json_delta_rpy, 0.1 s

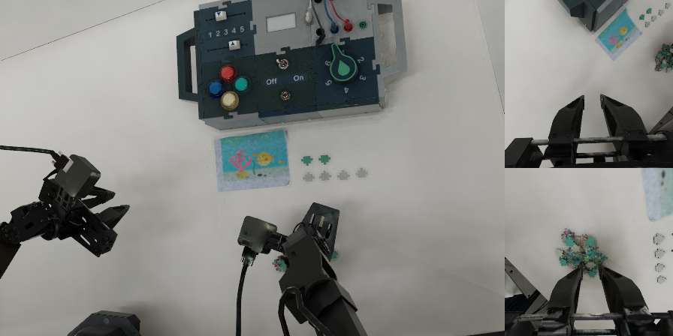R 206 -65 28, -7 10 -99, 96 -28 -9, 27. L 282 266 137, 24 -22 -94, -61 -79 3, 30. Camera 292 -200 859, 7 29 -95, 2 -96 -29

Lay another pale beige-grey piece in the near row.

{"right": {"position": {"x": -0.1, "y": 0.2, "z": -1.7}, "grip": 0.38}}
